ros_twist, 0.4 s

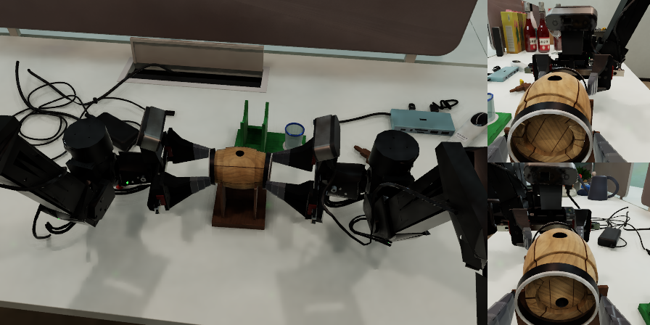R 427 -50 100, 6 100 0, 100 -6 -2, 60. L 424 56 102, 12 -99 4, -99 -12 2, 60. Camera -37 -53 611, 68 7 -73, 11 -99 0

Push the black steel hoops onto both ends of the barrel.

right_twist: {linear: {x: 0.006, y: 0.005, z: 0.001}, angular: {x: 0.02, y: 0.00, z: -0.04}}
right_gripper: {position: 0.048}
left_twist: {linear: {x: 0.008, y: -0.005, z: 0.001}, angular: {x: 0.00, y: 0.00, z: 0.04}}
left_gripper: {position: 0.048}
